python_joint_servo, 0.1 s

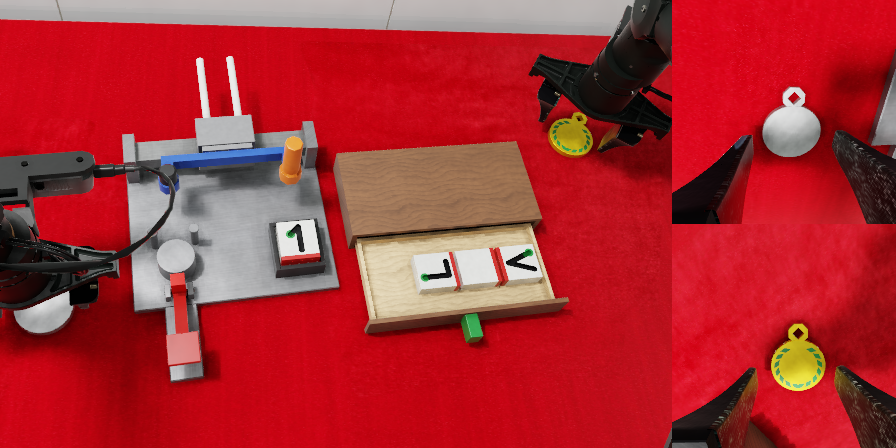R joints -13 134 -106 -3 58 21, 478 -435 32, 14 -8 -99, -57 -82 -1, 73. L joints -23 104 -52 -5 38 -23, 288 174 28, 8 0 -100, 7 -100 0, 74. Camera 4 4 690, 46 -17 -87, -11 -99 13
right.servo_j([-0.229, 2.344, -1.855, -0.055, 1.018, 0.360])
right.gripper.move(0.073)
left.servo_j([-0.402, 1.812, -0.904, -0.091, 0.672, -0.402])
left.gripper.move(0.074)

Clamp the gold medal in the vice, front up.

right.servo_j([-0.234, 2.338, -1.864, -0.064, 1.029, 0.364])
right.gripper.move(0.074)
